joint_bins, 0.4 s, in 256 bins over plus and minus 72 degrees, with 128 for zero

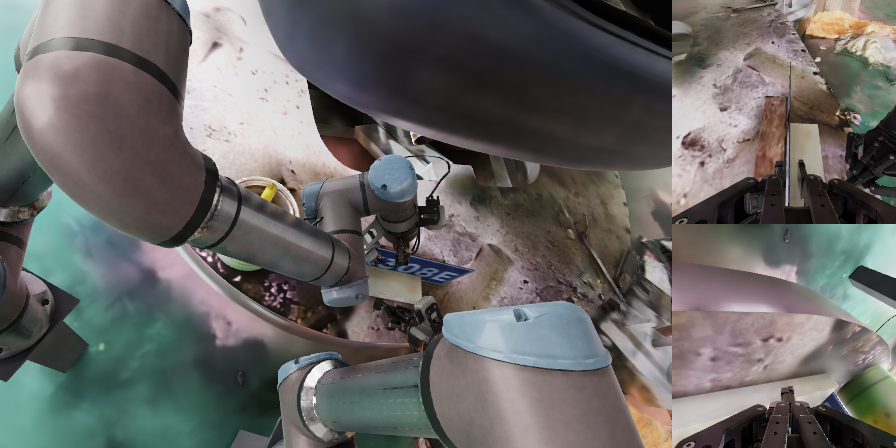R joints 37 -85 142 -118 -49 -98, 393 -314 47, 31 68 -66, -64 67 38, 0. L joints 32 -62 98 -161 -95 187, 488 -274 154, 22 -52 -82, -92 -40 0, 18. Camera -5 -4 847, 54 -13 -83, 41 -82 39

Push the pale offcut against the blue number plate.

124 108 112 167 126 124 123 130 109 148 127 127 129 238
